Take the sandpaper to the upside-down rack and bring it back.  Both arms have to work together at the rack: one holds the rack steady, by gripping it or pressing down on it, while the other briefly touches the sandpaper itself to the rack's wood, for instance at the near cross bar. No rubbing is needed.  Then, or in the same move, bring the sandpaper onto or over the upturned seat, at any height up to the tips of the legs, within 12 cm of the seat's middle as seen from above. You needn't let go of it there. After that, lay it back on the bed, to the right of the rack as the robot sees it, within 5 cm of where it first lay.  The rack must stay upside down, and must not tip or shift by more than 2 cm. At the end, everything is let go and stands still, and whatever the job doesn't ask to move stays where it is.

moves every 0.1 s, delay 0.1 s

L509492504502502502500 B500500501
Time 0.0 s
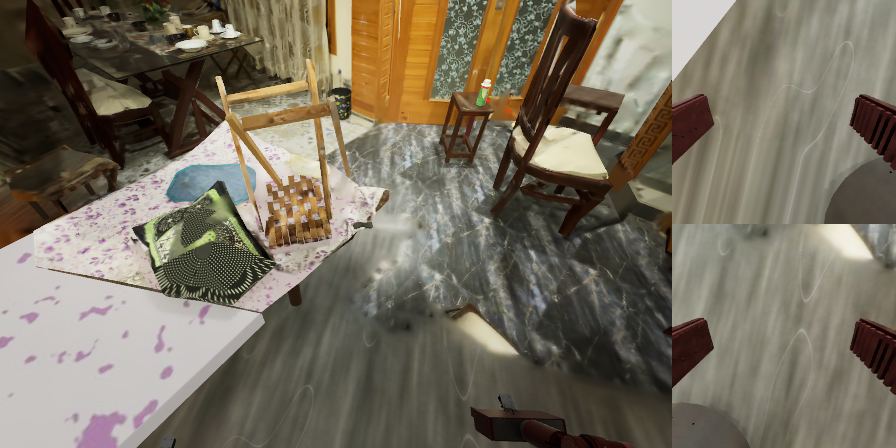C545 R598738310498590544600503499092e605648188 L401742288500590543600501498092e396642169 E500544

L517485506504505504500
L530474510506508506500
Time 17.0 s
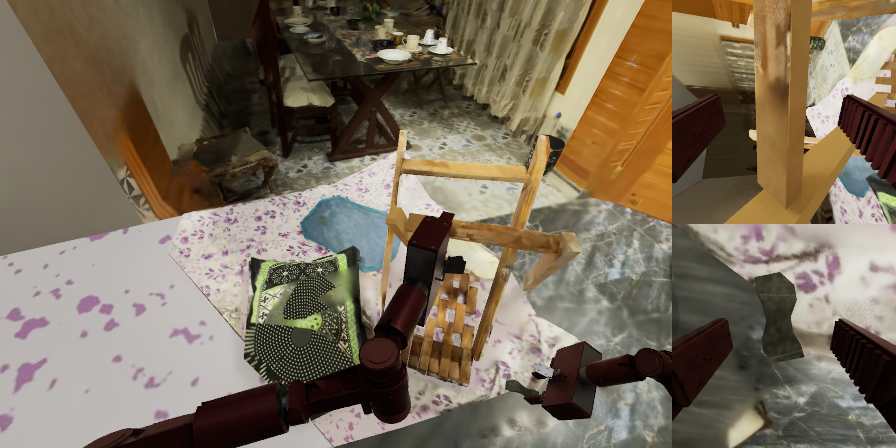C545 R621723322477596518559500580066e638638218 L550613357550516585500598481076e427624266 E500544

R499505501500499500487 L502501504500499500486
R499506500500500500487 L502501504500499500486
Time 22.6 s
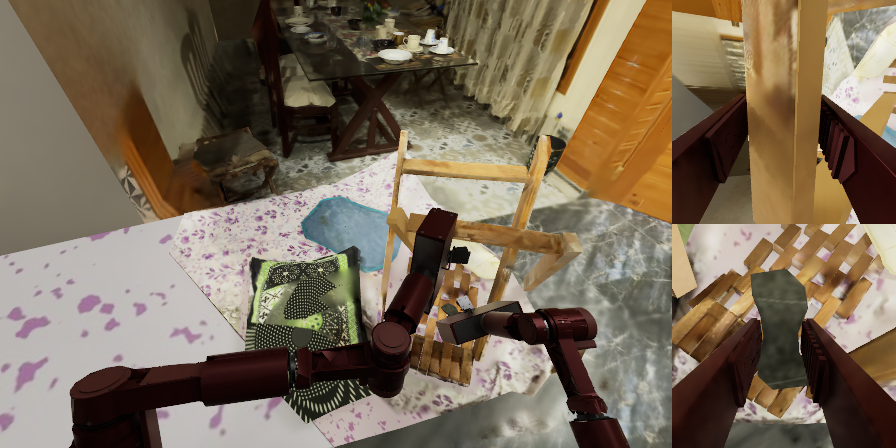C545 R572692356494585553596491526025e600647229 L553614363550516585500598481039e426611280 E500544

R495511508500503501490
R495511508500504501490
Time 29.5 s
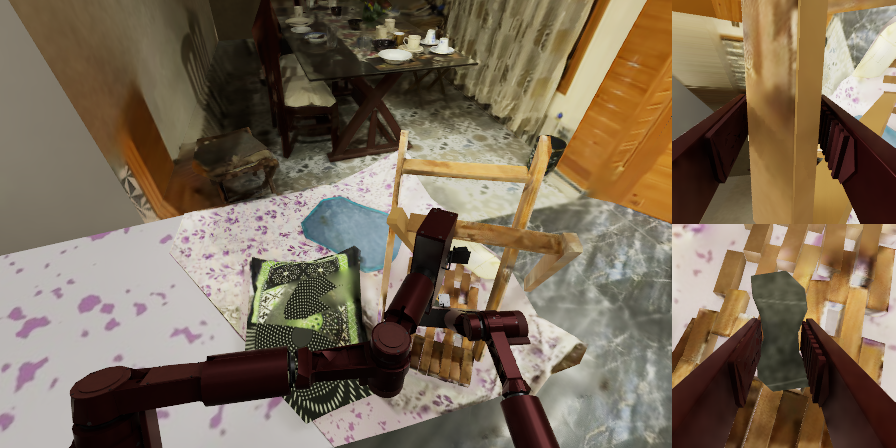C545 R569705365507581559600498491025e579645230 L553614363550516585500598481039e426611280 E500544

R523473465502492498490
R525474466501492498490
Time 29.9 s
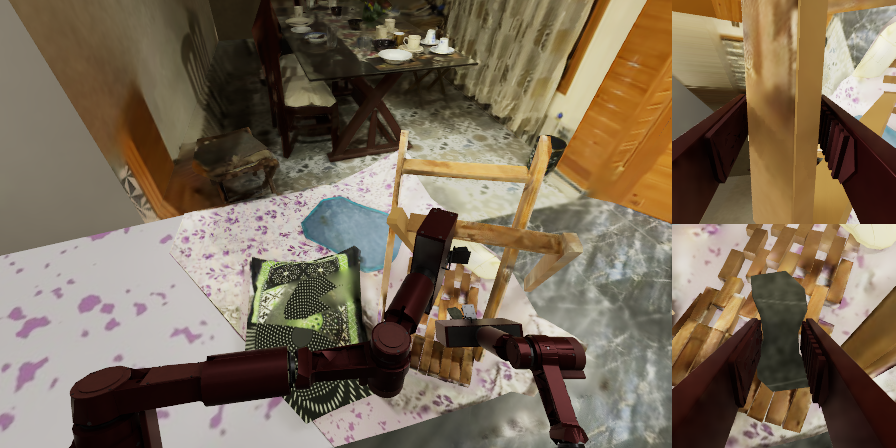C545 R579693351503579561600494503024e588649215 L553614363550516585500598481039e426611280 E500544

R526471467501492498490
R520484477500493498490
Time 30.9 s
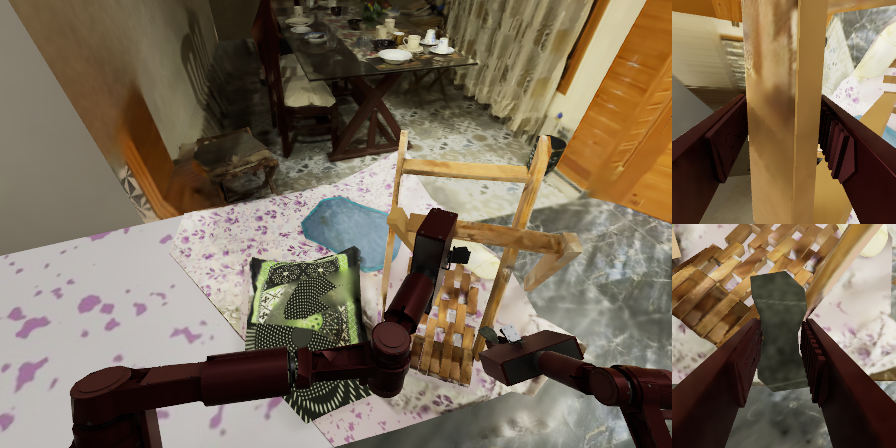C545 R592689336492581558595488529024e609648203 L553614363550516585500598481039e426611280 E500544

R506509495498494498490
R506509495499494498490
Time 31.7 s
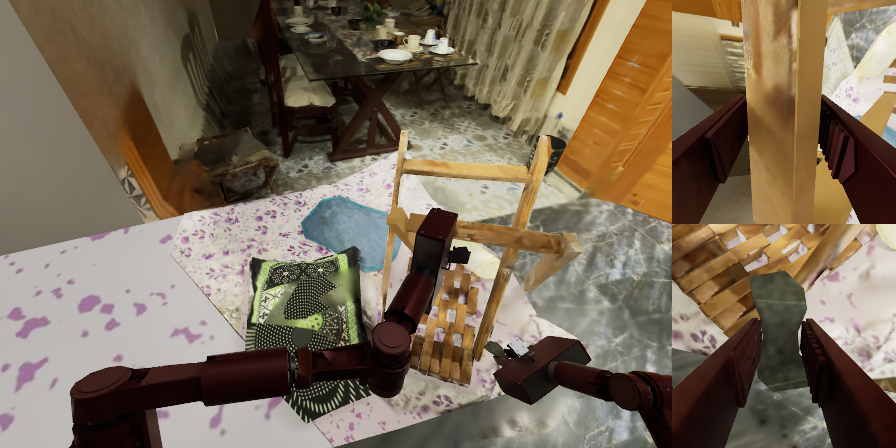C545 R597698331486585551586485548024e620645202 L553614363550516585500598481039e426611280 E500544

R509511496498493498490
R509511495498493499490
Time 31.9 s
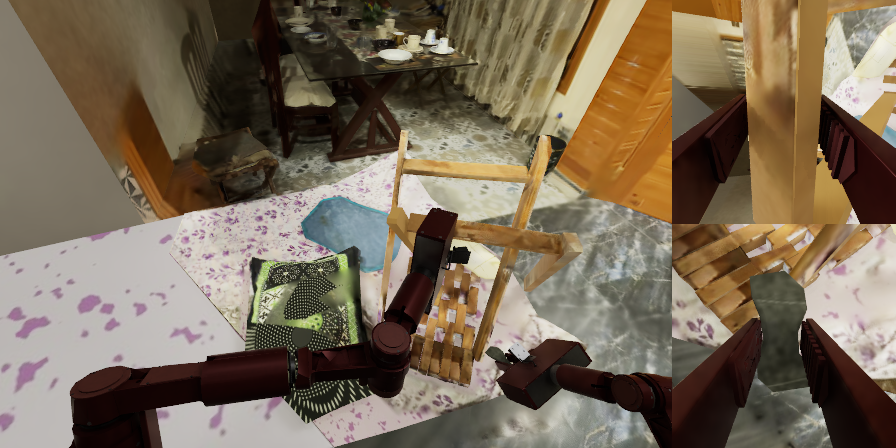C545 R599701330484586549583485553024e622644202 L553614363550516585500598481039e426611280 E500544

R508511496498494499490
R508511496497495499490
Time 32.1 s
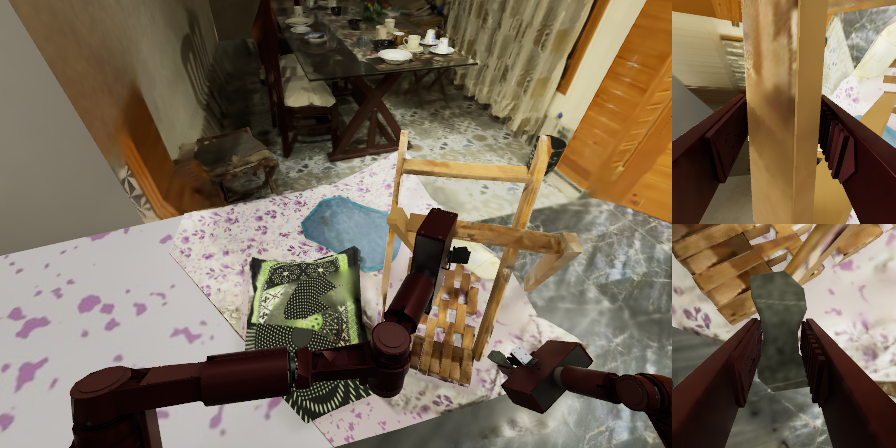C545 R600703329483587547581485557024e624644203 L553614363550516585500598481039e426611280 E500544

R509511497497495499490
R509511497497495500490
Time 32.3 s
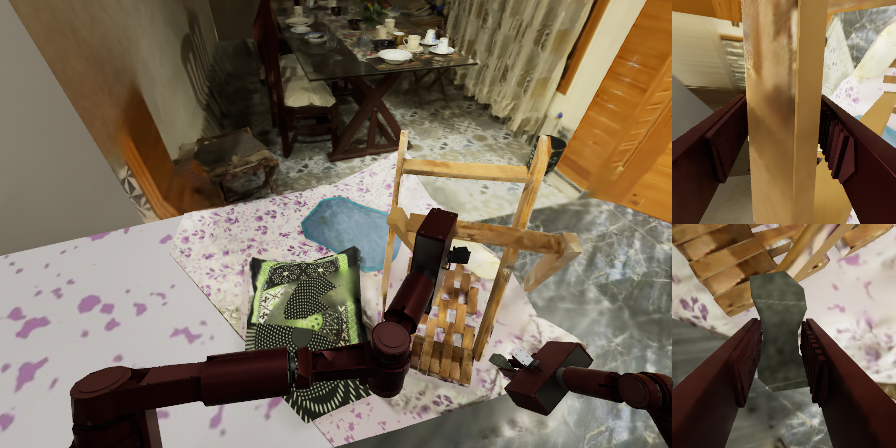C545 R602706328482588544578486560024e626643204 L553614363550516585500598481039e426611280 E500544

R509511497496495500490
R509511497496495500490
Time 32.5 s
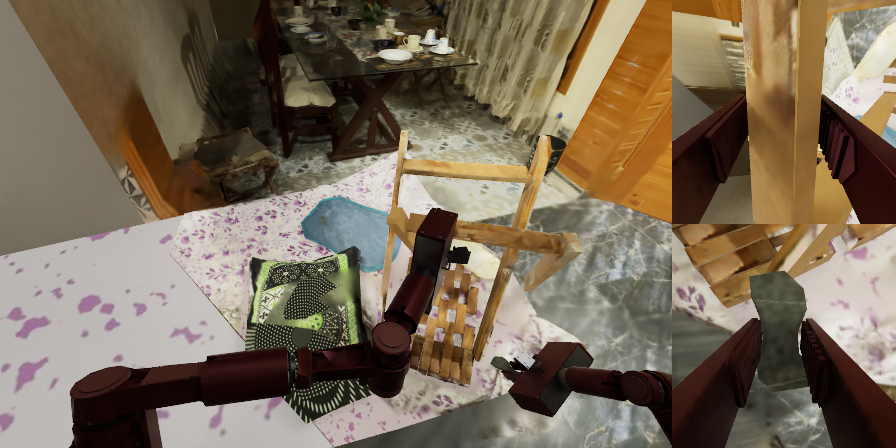C545 R604708327480589541576488564024e628643205 L553614363550516585500598481039e426611280 E500544

R509511498497496500490
R506507499
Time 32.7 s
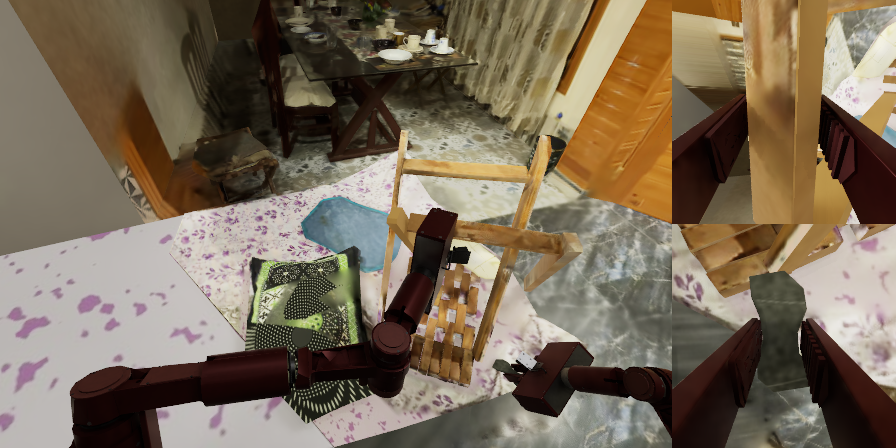C545 R606710327479590538574489567024e629642206 L553614363550516585500598481039e426611280 E500544

R505507498498497500490
R507510498497496500490
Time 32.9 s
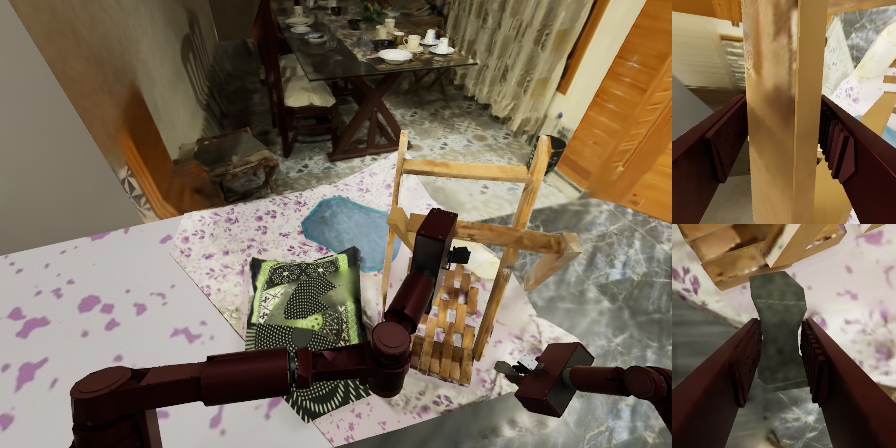C545 R606712326478590537572490568024e630642208 L553614363550516585500598481039e426611280 E500544

R510511498497496499490
R509511498497496499490
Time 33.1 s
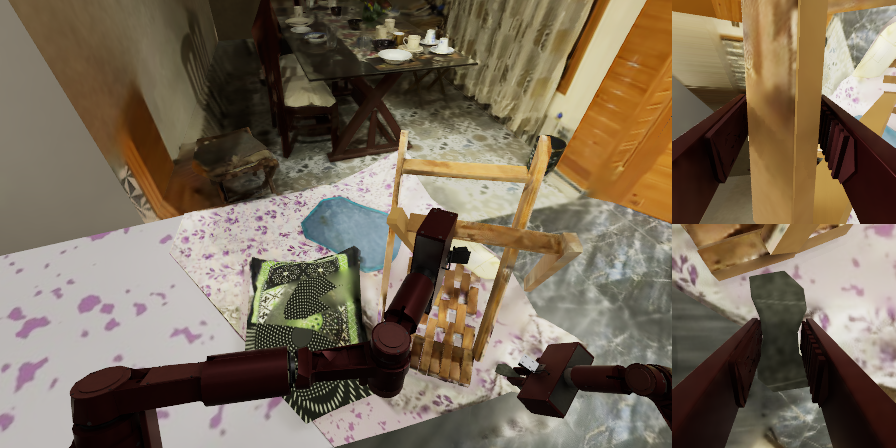C545 R608714326477591534570491571024e631642209 L553614363550516585500598481039e426611280 E500544

R509511498497496500490
R509511498497495500490
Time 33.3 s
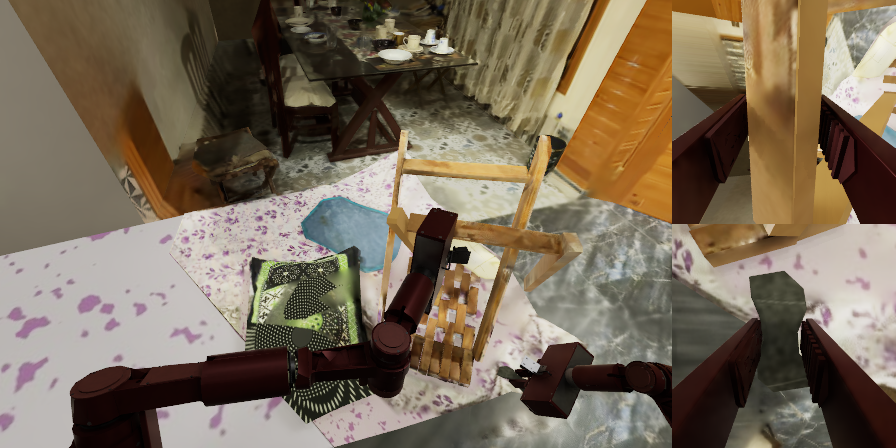C545 R610716325476592531568493573024e632641211 L553614363550516585500598481039e426611280 E500544

R508510498497496500490
R507509498497497500490
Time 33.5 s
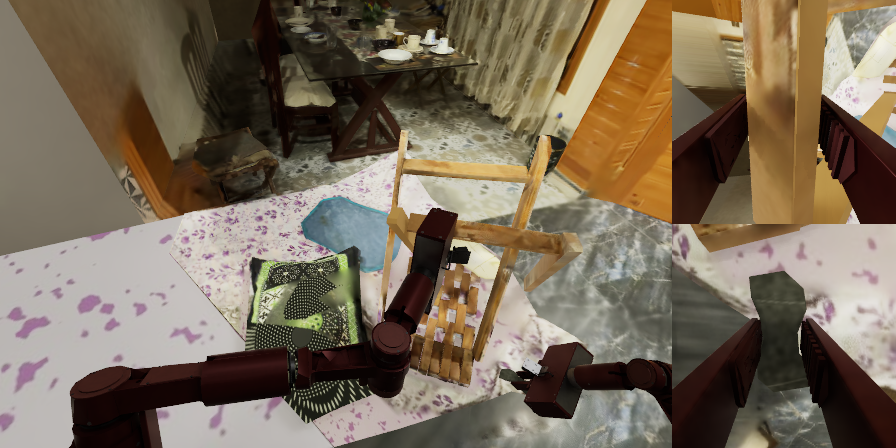C545 R612718325476593528565494575024e632641213 L553614363550516585500598481039e426611280 E500544

R507509498497496500490
R507508499497496500490
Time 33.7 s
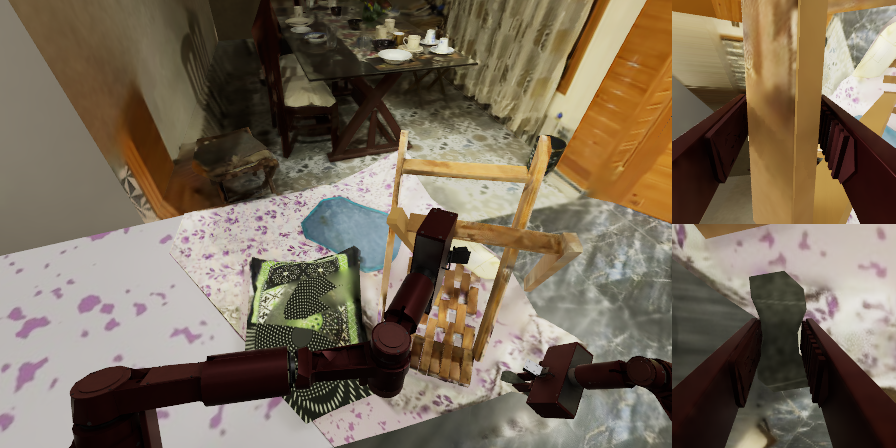C545 R613720324475593525563496578024e633641214 L553614363550516585500598481039e426611280 E500544

R506507500497497500490
R505507499498497500490
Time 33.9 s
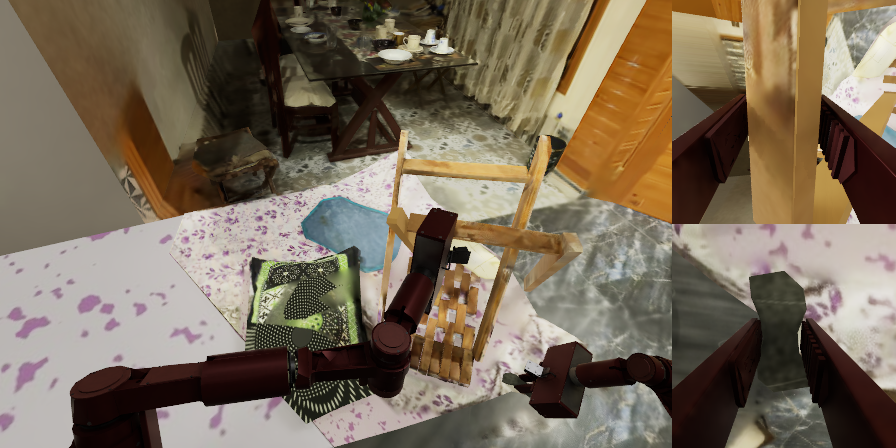C545 R615722324474594522561498579024e633640216 L553614363550516585500598481039e426611280 E500544

R504507499498497500490
R504506499
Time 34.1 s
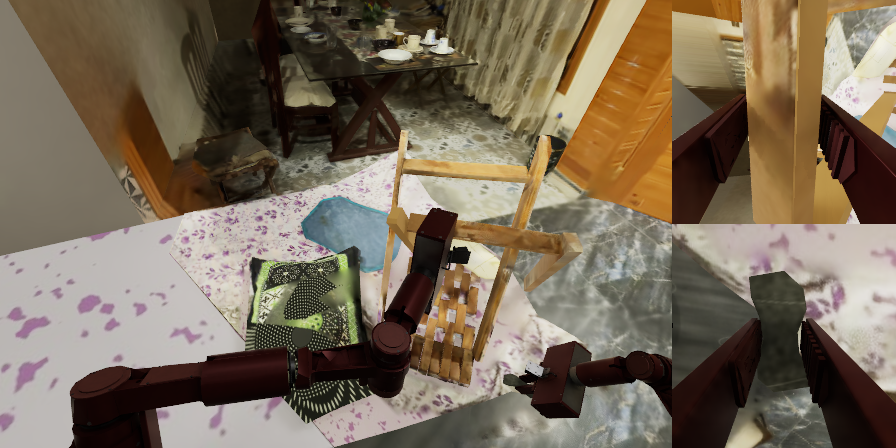C545 R615723324474594520559499581024e633640218 L553614363550516585500598481039e426611280 E500544

R503503500499499500490
R502504500
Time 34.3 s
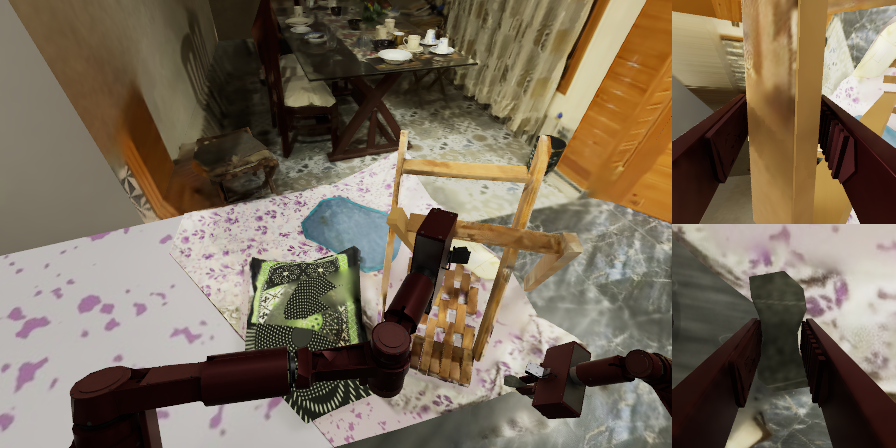C545 R616724324474594520559500581024e633640219 L553614363550516585500598481039e426611280 E500544

R502505500
R501506500
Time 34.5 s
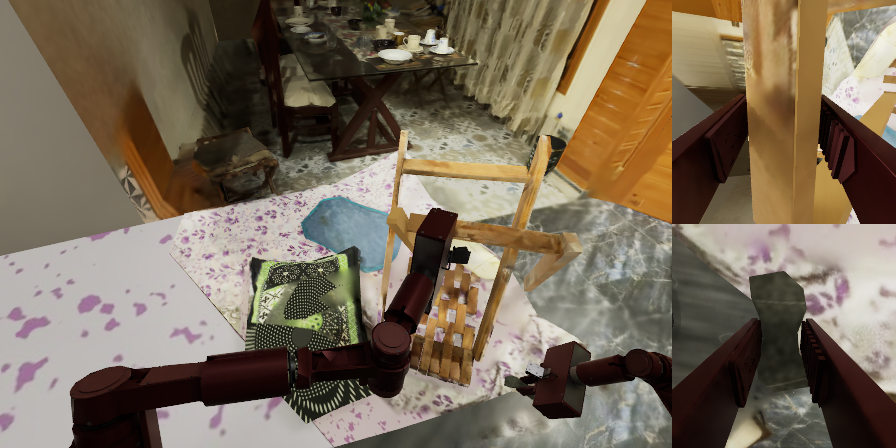C545 R617725324474595519558500581024e634640219 L553614363550516585500598481039e426611280 E500544

R501505500
R501504500
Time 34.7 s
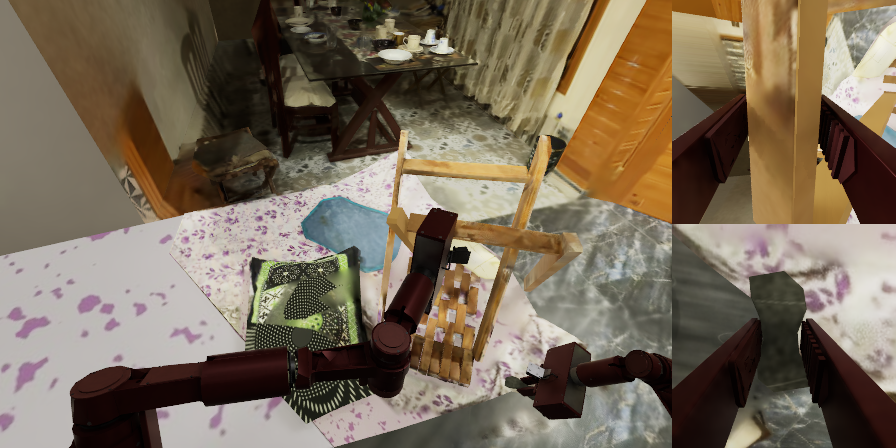C545 R617726324474595519559500581024e634640219 L553614363550516585500598481039e426611280 E500544

R501504500
R501504500
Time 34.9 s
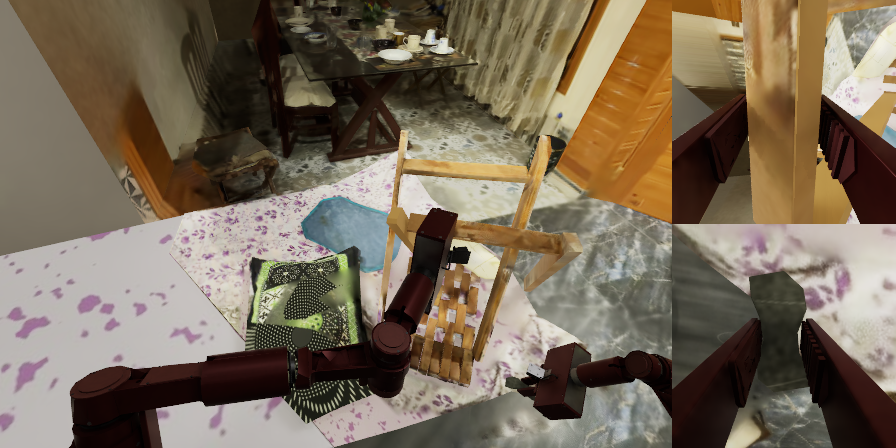C545 R618727324474595519559500581024e634640219 L553614363550516585500598481039e426611280 E500544

R501503500
R501503500
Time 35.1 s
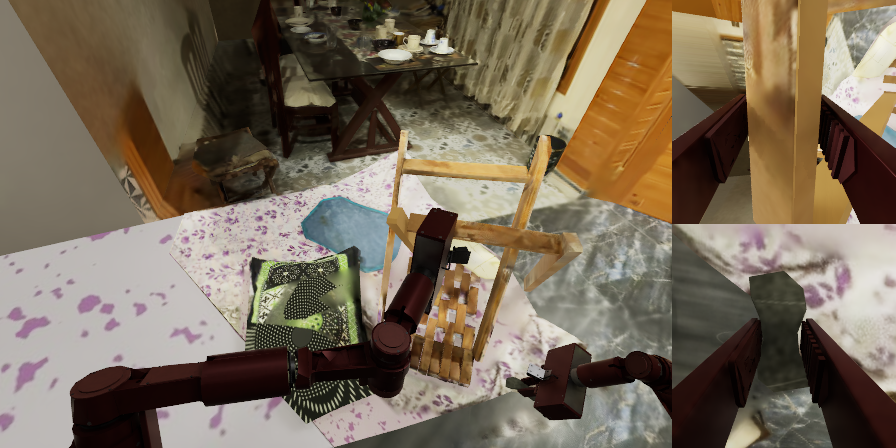C545 R618727324474595519559499581024e633640219 L553614363550516585500598481039e426611280 E500544

R501503500
R500503500
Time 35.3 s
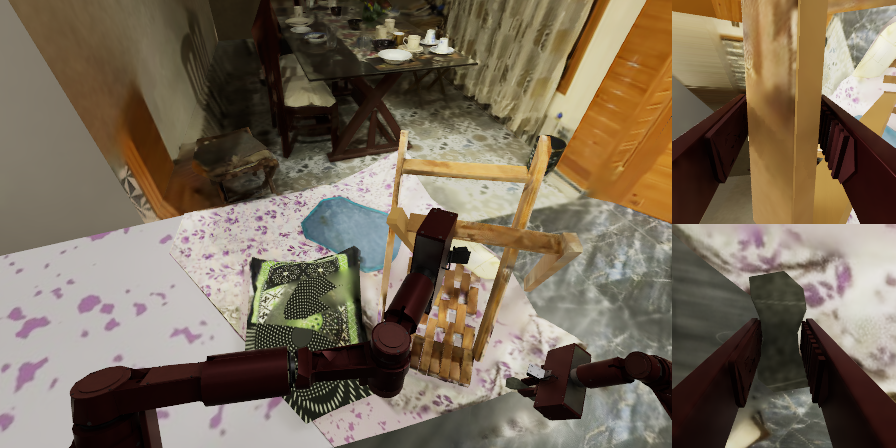C545 R618728324474595519559499581024e633640220 L553614363550516585500598481039e426611280 E500544

R500503500
R501502500
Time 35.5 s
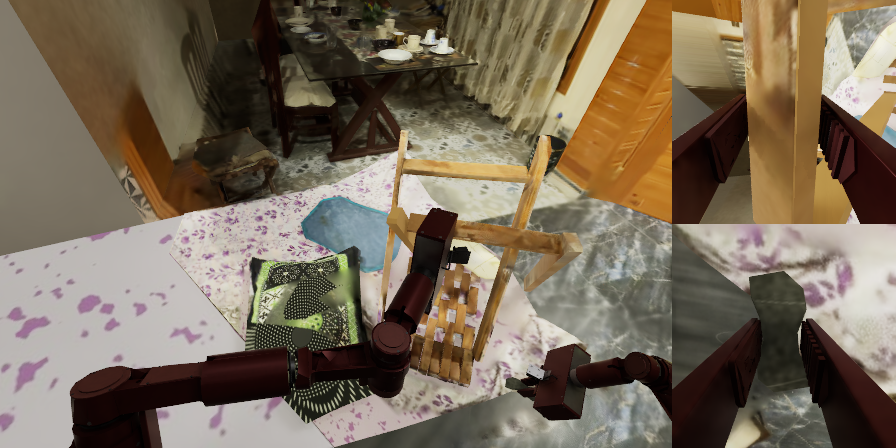C545 R618728324474595519559500581024e633640220 L553614363550516585500598481039e426611280 E500544

R501503500
R501503500
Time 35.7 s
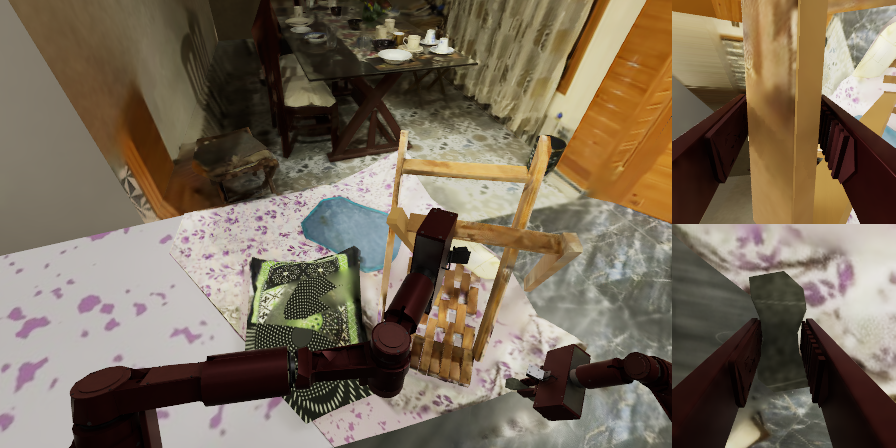C545 R618729324474595519559499581024e633640220 L553614363550516585500598481039e426611280 E500544

R501503500
R501503500
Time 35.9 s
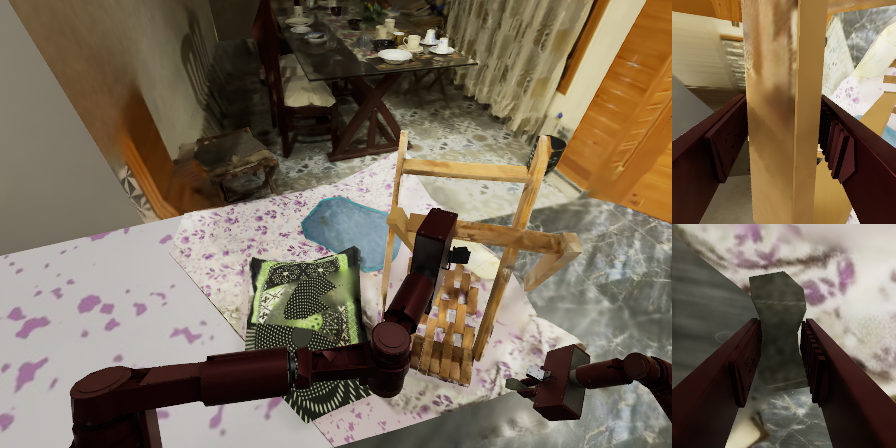C545 R619729324474595519559499581024e633640220 L553614363550516585500598481039e426611280 E500544

R500503500
hold
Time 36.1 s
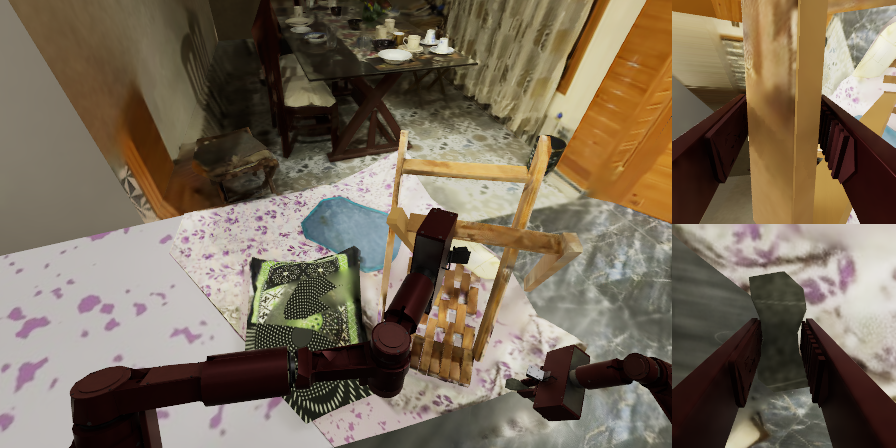C545 R619730324474595519559500581024e633640220 L553614363550516585500598481039e426611280 E500544

hold
hold
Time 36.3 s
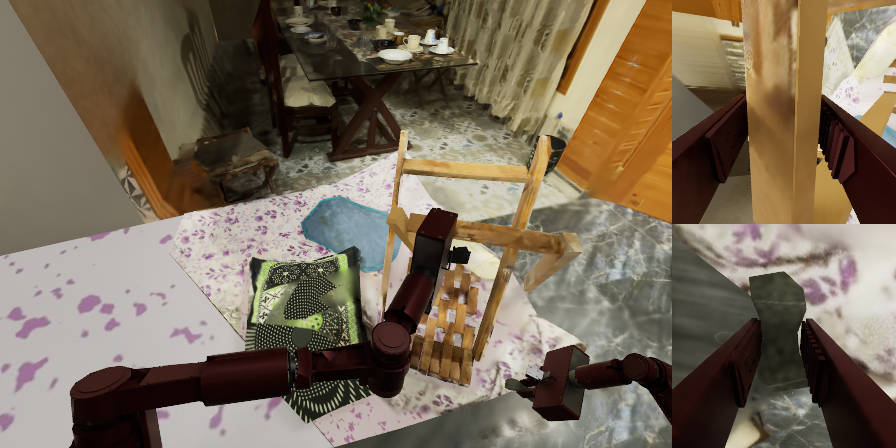C545 R619730324474595519559499581024e633640220 L553614363550516585500598481039e426611280 E500544

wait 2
R501500500500500500533 L500500500500500500540
R500500500500500500533 L500501500500500500540
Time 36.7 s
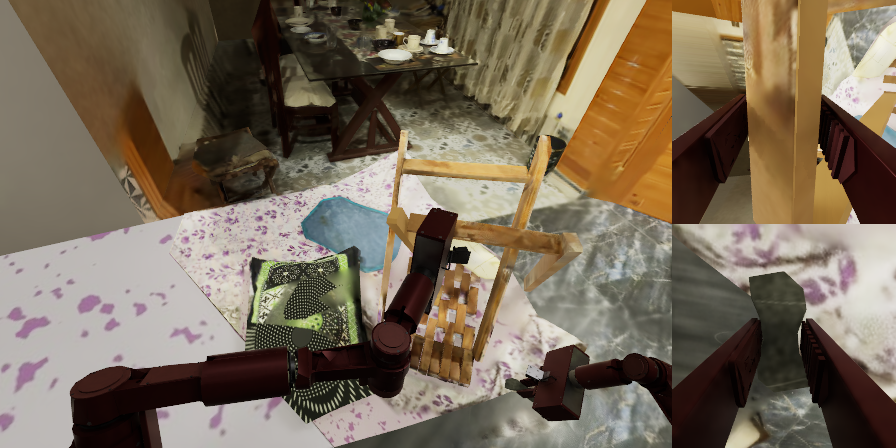C545 R619730324474595519559499581035e633640220 L553614363550516585501598481057e426611280 E500544

R500500500500500500521 L500501500500500501533
L500501500500500501512
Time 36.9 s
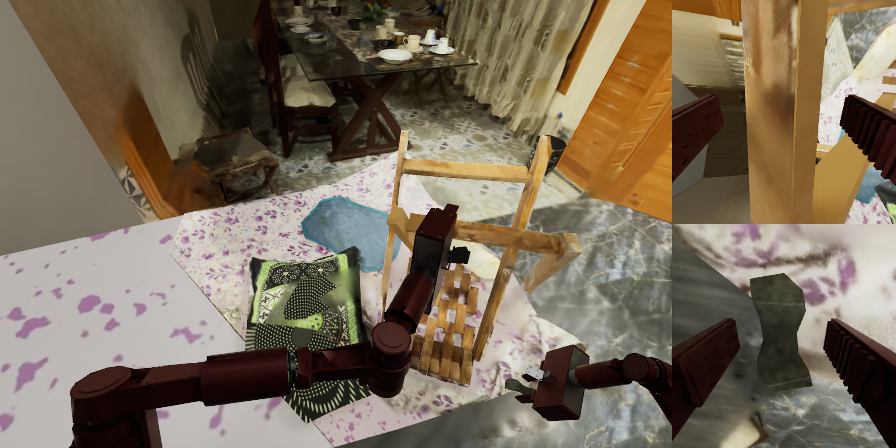C545 R619730324474595519559499581056e633640220 L553614363550517585501598480087e426611280 E500544

hold
hold
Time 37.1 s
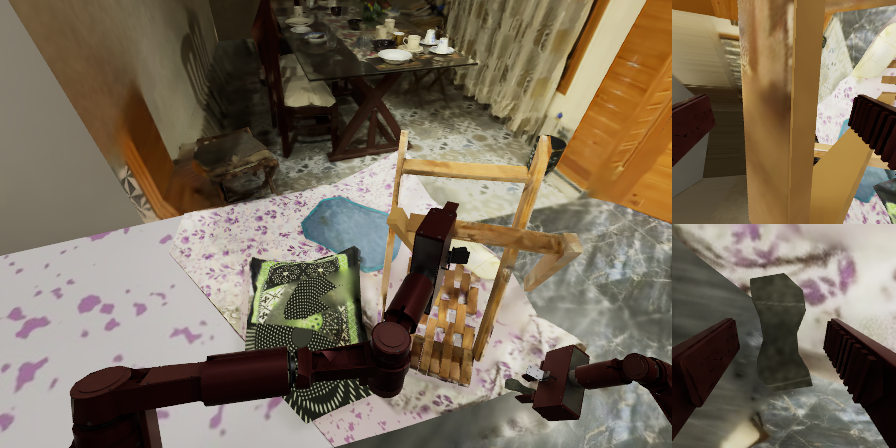C545 R619730324474595519559499581056e633640220 L553615363550517585500598480090e426611280 E500544

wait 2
R502490498 L495493492
R503479497 L491486485
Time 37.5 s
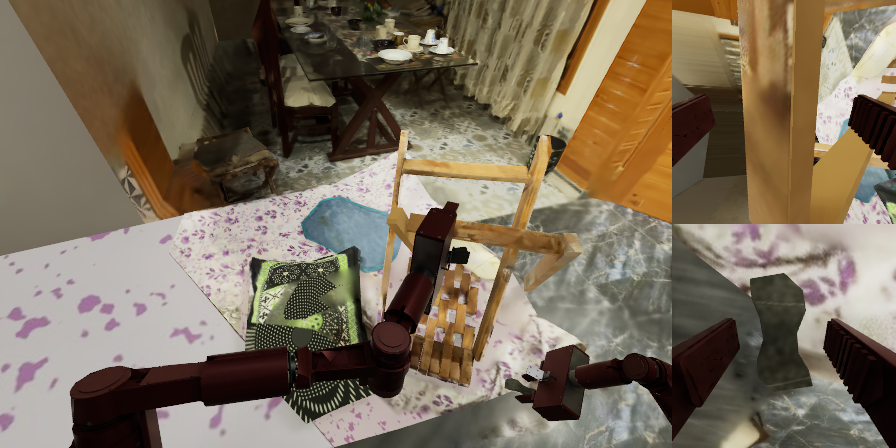C545 R617728324474595519558500581056e633640220 L552614361549517585500598480090e425611280 E500544

R504466497 L486479476
R507457496 L482473470
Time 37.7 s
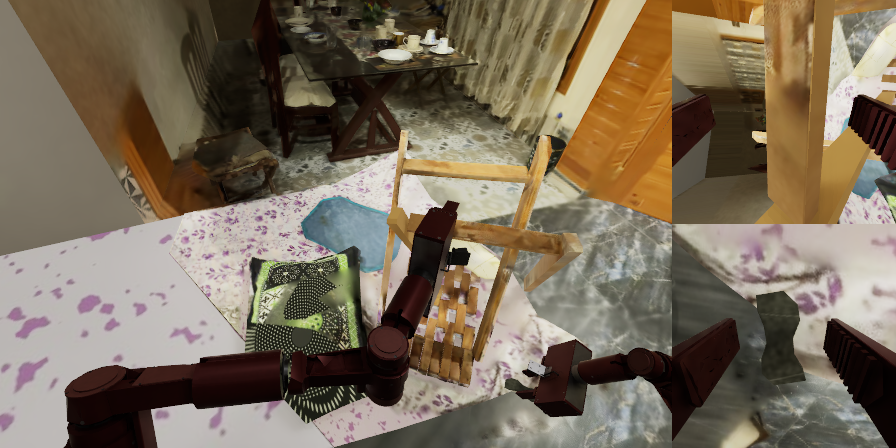C545 R618721325473594520558499581056e635639219 L550609357549517585500598481090e423612280 E500544

R506463496 L484476474
R505469496 L487481478
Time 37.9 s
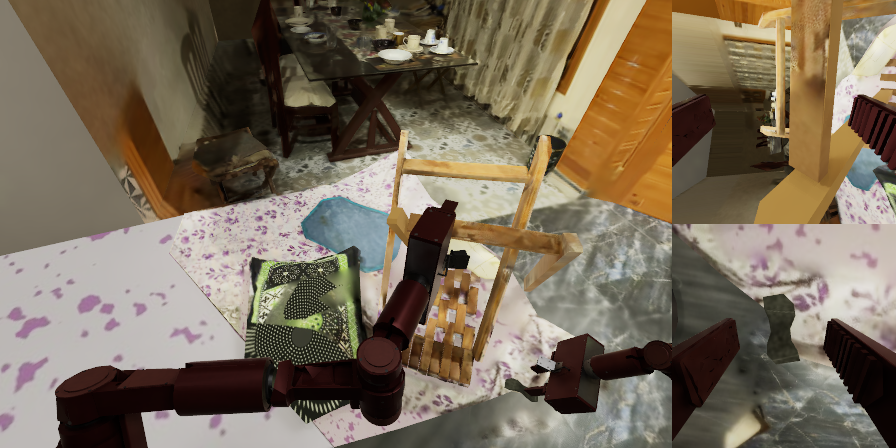C545 R620712324474594520558499581056e638638218 L546603350550516585500598481090e420612280 E500544

R503483498 L493491489
R502496499 L498498497e497497504
